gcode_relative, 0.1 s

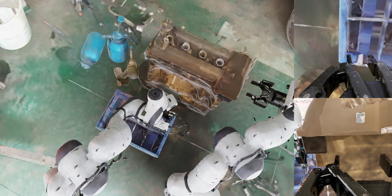R 471 -604 482, 49 86 -17, 87 -49 0, 71. L 400 -203 213, -4 -25 -97, 38 89 -24, 33. Camera 6 9 1534, 36 -8 -93, -3 -100 8

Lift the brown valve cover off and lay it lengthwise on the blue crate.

T1 G91 G1 X0.0 Y0.0 Z0.0 A0.0 B0.0 C0.0 S71.9
T2 G91 G1 X12.1 Y14.9 Z19.2 A-3.4 B0.8 C0.8 S31.6
